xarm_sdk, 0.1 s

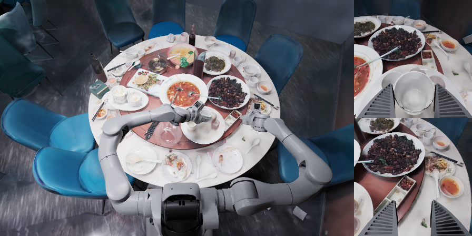R 561 -447 272, 58 -13 -80, -21 -98 0, 67. L 591 -180 274, 47 -54 -70, -76 -65 0, 79. Camera -164 17 1430, 54 -1 -84, -3 -100 0
right.set_servo_cartesian([560.7, -447.2, 272.4, 179.7, -36.7, -11.7])
right.set_gripper_position(476)
left.set_servo_cartesian([591.4, -180.3, 274.2, 179.8, -45.7, -48.9])
left.set_gripper_position(560)

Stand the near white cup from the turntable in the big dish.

right.set_servo_cartesian([560.5, -447.0, 272.2, 179.7, -36.7, -11.8])
left.set_servo_cartesian([592.5, -181.0, 261.8, 179.9, -45.9, -48.9])
left.set_gripper_position(516)
